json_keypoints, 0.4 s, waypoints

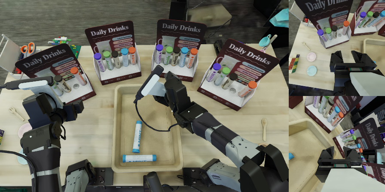R 386 -64 153, 82 25 -51, 55 -57 61, 42. L 268 318 185, 70 10 -71, 14 -99 -1, 49. Camera -13 3 844, 43 1 -90, 0 -100 -2
{"right": {"points": [287.1, -93.9, 214.0, 368.9, -45.9, 134.1, 403.2, -81.4, 172.3]}, "left": {"points": [184.8, 305.9, 270.7, 273.3, 284.0, 185.3, 263.4, 352.7, 185.7]}}

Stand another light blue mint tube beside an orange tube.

{"right": {"points": [252.5, -65.4, 237.8, 304.7, -21.1, 134.2, 352.3, -24.6, 176.2]}, "left": {"points": [184.7, 306.0, 270.5, 273.1, 283.4, 185.0, 263.2, 353.0, 185.4]}}
